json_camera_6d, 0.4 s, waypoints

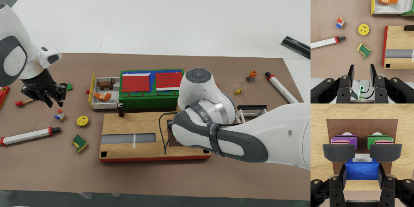R 115 121 812, 0 57 82, 100 -3 2, 52. L -345 0 686, 0 57 82, 100 -3 2, 34. Camera 827, 0 -57 -82
{"right": {"position": [0.115, 0.121, 0.812], "rotation": [-0.036, -0.821, 0.569, 0.999, -0.031, 0.018], "gripper": 0.052}, "left": {"position": [-0.345, 0.000, 0.686], "rotation": [-0.034, -0.820, 0.571, 0.999, -0.029, 0.019], "gripper": 0.034}}

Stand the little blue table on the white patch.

{"right": {"position": [0.115, 0.128, 0.822], "rotation": [-0.038, -0.822, 0.568, 0.999, -0.031, 0.023], "gripper": 0.012}, "left": {"position": [-0.344, 0.001, 0.686], "rotation": [-0.031, -0.819, 0.573, 1.000, -0.024, 0.019], "gripper": 0.034}}
